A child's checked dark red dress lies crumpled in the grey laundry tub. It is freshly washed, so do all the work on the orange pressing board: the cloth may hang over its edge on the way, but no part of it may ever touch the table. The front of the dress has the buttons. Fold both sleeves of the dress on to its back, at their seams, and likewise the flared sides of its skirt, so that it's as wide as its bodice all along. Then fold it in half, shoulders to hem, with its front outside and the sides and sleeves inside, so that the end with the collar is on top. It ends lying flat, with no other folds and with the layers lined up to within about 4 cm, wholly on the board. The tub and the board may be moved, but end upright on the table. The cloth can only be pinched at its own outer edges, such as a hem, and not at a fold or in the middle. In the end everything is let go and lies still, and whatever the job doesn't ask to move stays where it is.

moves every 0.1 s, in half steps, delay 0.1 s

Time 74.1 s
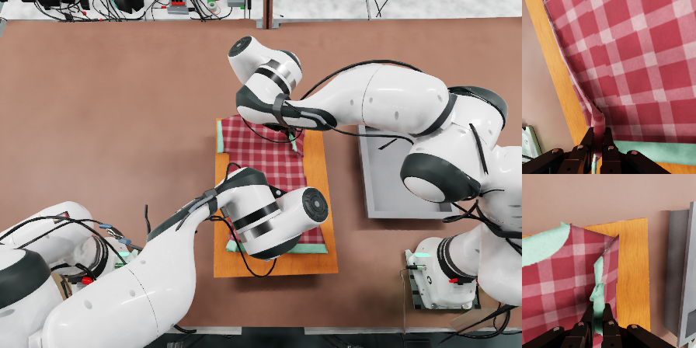C569 R525725368542589482590457495012e584622309 L486725289457590501587542473012e420614236

L510508504506502498490e526638374
L520512506512506496490e524638380
L522514508516508496490e518616404
L518514508514508498490
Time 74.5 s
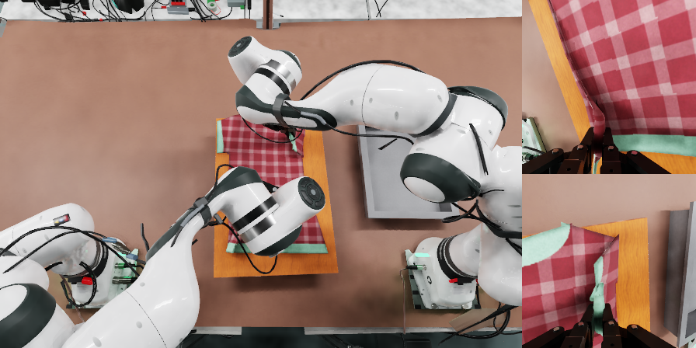C569 R525725368542589482590457495012e584622309 L485724288457590496587540473012e422622228

L512512506510504498490
L510508506
L508506504
L508504502
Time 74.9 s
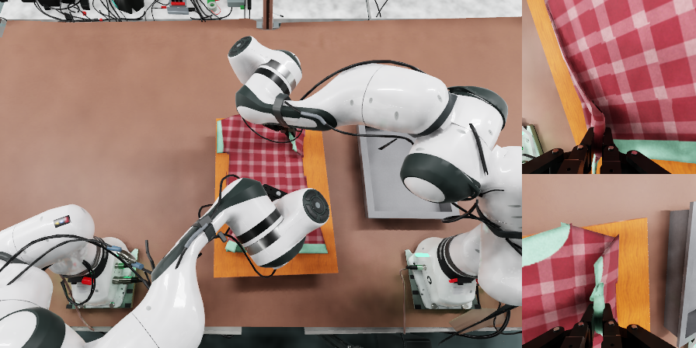C569 R525725368542589482590457495012e584622309 L486725289456590502586542473012e423629222

L506506504
L502508504
L500508504
L498506502
